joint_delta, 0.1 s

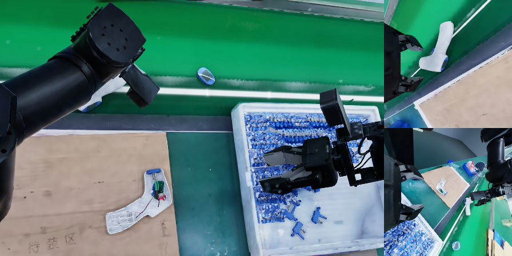R joints -53 -81 72 -122 -80 44 28, 312 -202 163, 0 71 -71, 73 -48 -48, 68. L joints -66 14 -94 -55 -27 13 -80, 540 143 35, 3 30 -95, -81 57 15, 70. Camera 163 196 856, 30 -33 -89, -10 -94 32

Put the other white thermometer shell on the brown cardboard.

R500500500500500500500501 L516479495553499478525501
